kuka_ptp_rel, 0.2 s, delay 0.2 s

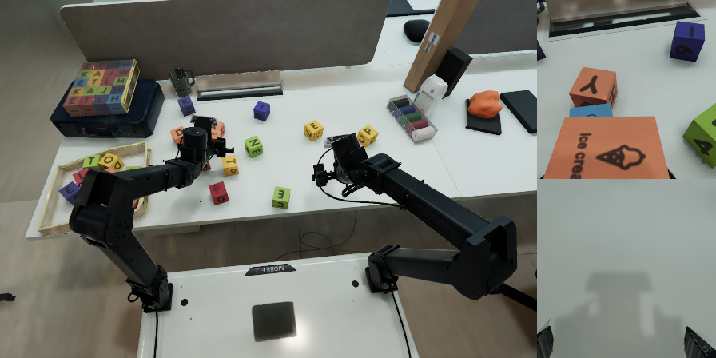R joints 24 62 46 -36 14 16, 283 -215 132, 59 4 -81, 8 -100 1, 79. L joints -24 95 51 17 -11 -3, 448 150 124, 87 -17 -47, -21 -98 -3, 43. Camera -193 4 843, 55 -3 -83, -8 -100 -2

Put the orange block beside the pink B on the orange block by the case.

R: GRIP(78.0)
L: PTP_REL {A1 -0.71, A2 3.52, A3 -0.35, A4 6.03, A5 -4.09, A6 0.47}
L: GRIP(0.0)
